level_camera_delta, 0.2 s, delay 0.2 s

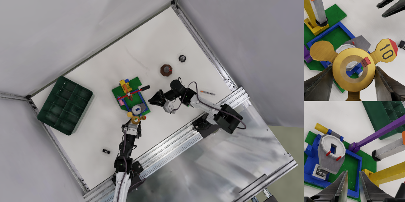R -4 1260 91, -87 18 -46, -47 -62 64, 16. L -90 1224 -19, 23 32 92, 97 -5 -23, 48. Camera 1425, 0 100 8, 100 0 0

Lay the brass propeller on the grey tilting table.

R517518502486507486499 L490528545490485491457
